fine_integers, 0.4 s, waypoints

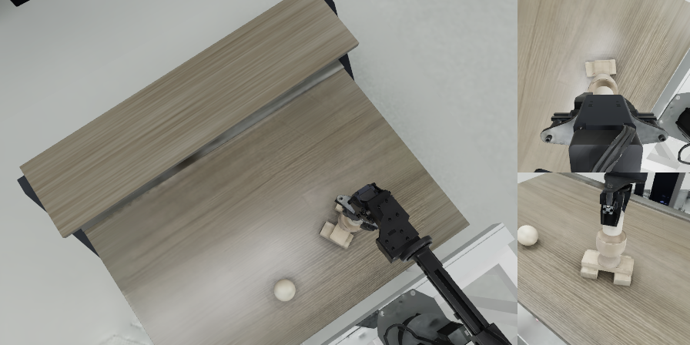R 257 -1 126, -2 -2 -100, -91 -42 2, 28. Camera 284 185 934, 16 -10 -98, -53 -85 0
25703,-142,12582,26282,-16803,-96,2840

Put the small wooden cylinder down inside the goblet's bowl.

25669,-342,12747,26297,-16958,-112,1820
